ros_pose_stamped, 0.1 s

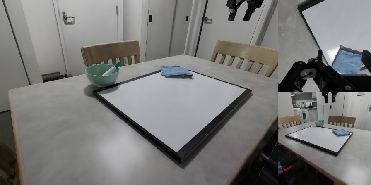R 454 -171 305, 6 -6 -100, 36 93 -3, 72. Camera 199 519 319, 67 -57 -48, -63 -78 5
pose: {position: {x: 0.4545, y: -0.1707, z: 0.3045}, orientation: {x: 0.182, y: 0.982, z: -0.022, w: 0.035}}
gripper: {position: 0.0717}

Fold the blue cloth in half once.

pose: {position: {x: 0.4969, y: -0.1804, z: 0.2728}, orientation: {x: 0.219, y: 0.975, z: -0.016, w: 0.029}}
gripper: {position: 0.0658}
